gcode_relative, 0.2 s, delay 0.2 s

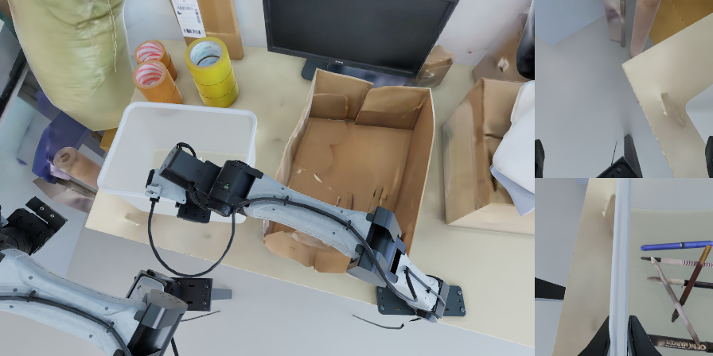R 193 237 188, 7 62 -78, 99 -10 2, 10. L 96 484 292, 31 41 -86, 80 -60 0, 98. Camera 2 -4 852, 35 8 -93, 2 -100 -7

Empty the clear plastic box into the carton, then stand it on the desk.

T1 G91 G1 X1.2 Y2.2 Z14.3 A2.1 B-0.6 C0.5 S0.0
